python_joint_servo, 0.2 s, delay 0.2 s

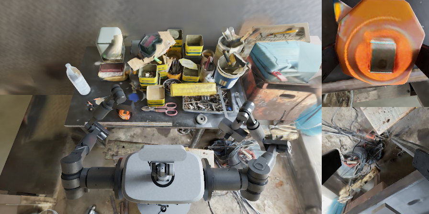R joints 148 -48 -116 -114 81 137 -83, 313 -427 21, -2 -1 -100, 66 75 -2, 94. L joints -132 -85 134 -104 -40 128 -49, 490 284 29, -1 1 -100, -20 -98 -1, 86. Camera -109 -4 1235, 47 2 -88, 1 -100 -1
right.servo_j([2.574, -0.842, -2.021, -1.993, 1.420, 2.389, -1.454])
right.gripper.move(0.094)
left.servo_j([-2.306, -1.482, 2.337, -1.823, -0.703, 2.242, -0.852])
left.gripper.move(0.086)

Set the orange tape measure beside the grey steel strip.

left.servo_j([-2.301, -1.480, 2.340, -1.822, -0.700, 2.229, -0.852])
left.gripper.move(0.094)
